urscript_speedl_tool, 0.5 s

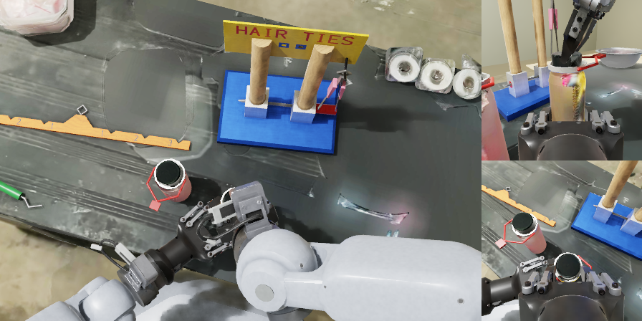R -6 970 145, -15 90 41, 94 0 35, 42. L -2 1066 155, 75 26 60, 63 0 -78, 52. Camera 1134, 0 98 22, 100 0 0

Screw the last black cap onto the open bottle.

speedl(in_tool([0.000, 0.000, 0.000, 0.00, 0.00, 0.00]), a=5) # right
rq_move(89) # right
speedl(in_tool([0.000, 0.001, 0.000, 0.00, 0.00, 0.00]), a=5) # left
rq_move(39) # left
